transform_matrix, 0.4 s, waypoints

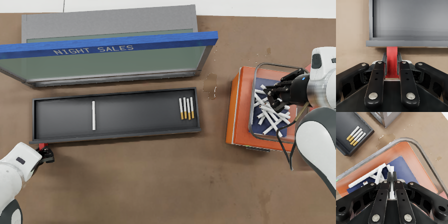R 609 -273 199, 22 27 -94, 76 -65 -1, 7. L 449 401 44, 34 3 -94, 8 -100 0, 18. Camera 446 18 877, 15 -2 -99, 0 -100 2
right matrix: 0.609 0.762 0.219 0.609 0.714 -0.647 0.268 -0.273 0.346 -0.006 -0.938 0.199; gripper: 0.007
left matrix: 0.937 0.081 0.340 0.449 0.076 -0.997 0.027 0.401 0.341 0.001 -0.940 0.044; gripper: 0.018

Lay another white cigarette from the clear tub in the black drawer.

right matrix: 0.670 0.708 0.223 0.606 0.654 -0.706 0.272 -0.255 0.350 -0.036 -0.936 0.266; gripper: 0.000
left matrix: 0.937 0.080 0.340 0.449 0.076 -0.997 0.027 0.401 0.341 0.001 -0.940 0.044; gripper: 0.000
